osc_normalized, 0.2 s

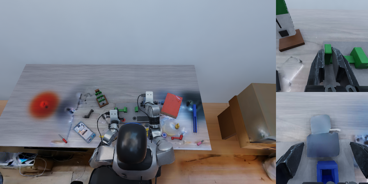R 388 -76 47, 62 0 -79, -1 -100 -1, 81. L 329 154 50, 96 4 -27, 5 -100 0, 11. Camera -99 -28 1049, 50 3 -87, 2 -100 -2

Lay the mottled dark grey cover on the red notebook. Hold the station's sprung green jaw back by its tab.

[0.018, -0.001, -0.021, 0.000, 0.000, 0.000, -0.99, 0.000, 0.000, 0.000, 0.000, 0.000, 0.000, 1.00]
